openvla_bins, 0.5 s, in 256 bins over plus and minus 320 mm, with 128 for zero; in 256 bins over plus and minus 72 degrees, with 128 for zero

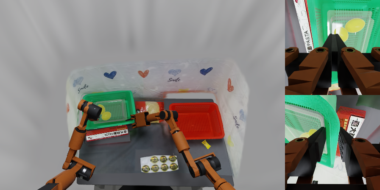R -92 178 1313, -63 22 75, 15 98 -16, 19. L -273 133 1231, 0 27 96, -14 -95 27, 0. Camera 1330, 2 -50 -87

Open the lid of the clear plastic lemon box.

128 128 128 128 128 128 37 142 131 141 120 129 127 0
